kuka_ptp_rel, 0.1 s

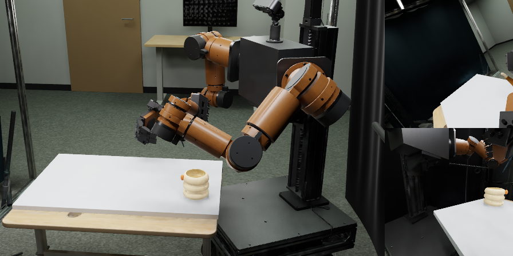R joints 90 -98 84 84 -88 8 -21, 367 -189 170, -51 86 -3, -64 -35 69, 76, tips -97 -68 154, -121 -146 154, -97 -166 152, -37 -90 42, -19 -109 35. L joints -132 -69 -78 82 -102 -102 -25, 392 73 278, 74 -59 -31, -57 -80 18, 8, tips -95 83 139, -81 93 137, -52 101 133, -37 91 42, -19 109 35. Camera 906 1673 879, -32 -88 -34, -94 35 0

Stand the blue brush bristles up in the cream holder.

R: GRIP(74.9)
L: PTP_REL {A1 0.70, A2 1.94, A3 0.45, A4 1.41, A5 -0.13, A6 -2.08, A7 2.15}
L: GRIP(7.2)
